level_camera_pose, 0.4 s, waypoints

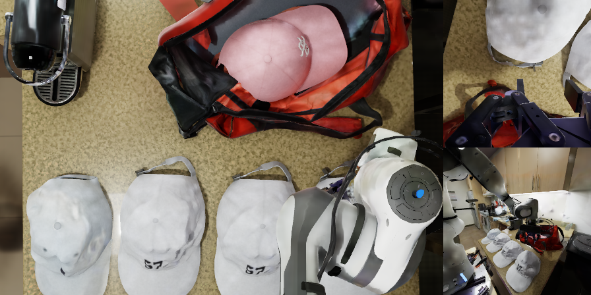R 233 986 -35, 1 100 0, -91 1 -41, 52. Camera 1155, 0 100 3, 100 0 0
R558746241501600500409501459052

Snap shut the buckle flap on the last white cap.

R556747247499600500413500451052
